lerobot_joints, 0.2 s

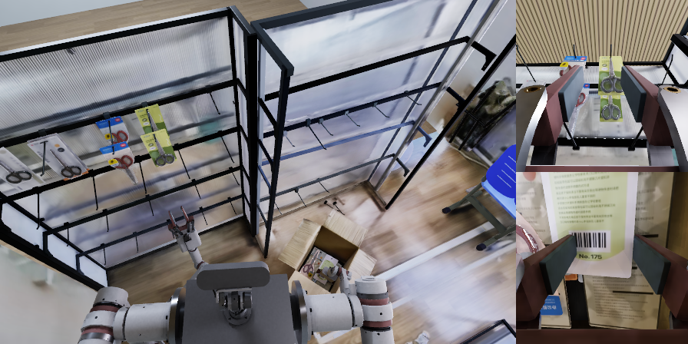R joints 112 -75 -93 -13 29 30 14, 331 -484 135, 12 -2 -99, -63 -77 -6, 55. L joints -75 -91 134 -102 -10 -78 66, 391 243 996, 36 15 92, 36 -93 1, 39. Camera -124 -36 1995, 57 -4 -82, -5 -100 1
{"right_j1.pos": 111.8, "right_j2.pos": -74.9, "right_j3.pos": -93.2, "right_j4.pos": -12.6, "right_j5.pos": 29.0, "right_j6.pos": 30.3, "right_j7.pos": 13.6, "right_grip.pos": 70, "left_j1.pos": -75.2, "left_j2.pos": -91.1, "left_j3.pos": 134.1, "left_j4.pos": -102.1, "left_j5.pos": -10.0, "left_j6.pos": -78.5, "left_j7.pos": 65.6, "left_grip.pos": 49}

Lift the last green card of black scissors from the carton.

{"right_j1.pos": 110.8, "right_j2.pos": -74.6, "right_j3.pos": -93.2, "right_j4.pos": -14.7, "right_j5.pos": 28.7, "right_j6.pos": 31.5, "right_j7.pos": 14.3, "right_grip.pos": 51, "left_j1.pos": -75.2, "left_j2.pos": -91.1, "left_j3.pos": 134.1, "left_j4.pos": -102.1, "left_j5.pos": -10.0, "left_j6.pos": -78.5, "left_j7.pos": 65.6, "left_grip.pos": 51}
